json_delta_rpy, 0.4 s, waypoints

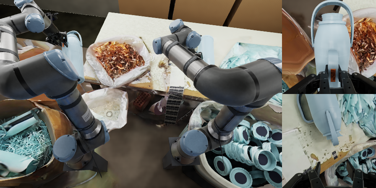R 492 -417 186, -17 -52 -84, -47 -71 53, 64. L 623 407 256, 8 -21 -97, 12 -97 22, 23. Camera -169 -45 998, 49 -2 -87, -4 -100 0

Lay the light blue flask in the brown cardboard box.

{"right": {"position": {"x": -25.9, "y": -66.0, "z": -62.6}, "rotation": {"roll": -4.9, "pitch": -7.6, "yaw": 25.3}}, "left": {"position": {"x": 39.1, "y": 167.2, "z": -40.0}, "rotation": {"roll": -2.1, "pitch": 6.1, "yaw": 20.5}, "grip": 0.00}}
